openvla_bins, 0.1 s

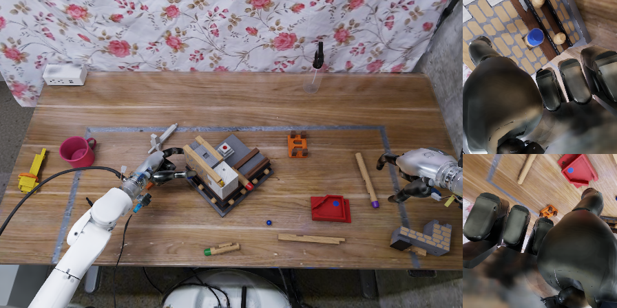R 378 72 843, -26 49 83, 9 87 -49, 70, tips -6 -132 242, -7 -217 242, 9 -150 145, 31 -152 139, 49 -153 126. L -123 39 1045, 95 7 29, -22 -50 84, 87, tips -44 123 229, -45 226 226, -17 159 128, 3 163 122, 21 171 111. Camera 1041, 0 -49 -87

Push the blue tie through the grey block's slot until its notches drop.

128 128 128 128 128 128 191 128 128 128 128 128 128 128 128 128 128 128 128 128 128 128 128 128 128 128 128 128 241 128 128 128 128 128 128 128 128 128 128 128 128 128 128 128
